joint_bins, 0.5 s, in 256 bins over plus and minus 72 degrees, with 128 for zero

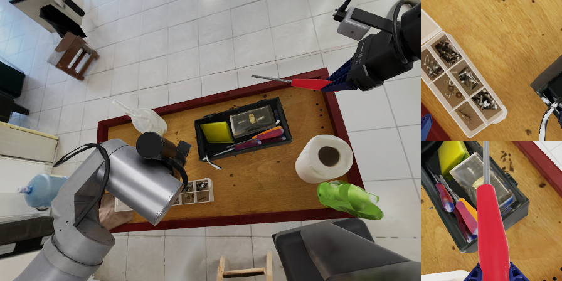R joints -53 -47 17 -111 -81 86 -79, 411 -56 236, 24 63 -74, 74 -61 -28, 22. L joints -85 102 -75 -126 84 78 -6, 339 366 196, 25 24 -94, 71 -71 1, 102. Camera 208 138 703, 33 20 -92, -25 -92 -29

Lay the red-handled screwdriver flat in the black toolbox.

120 142 142 139 136 128 93 0 128 128 128 128 128 128 128 255
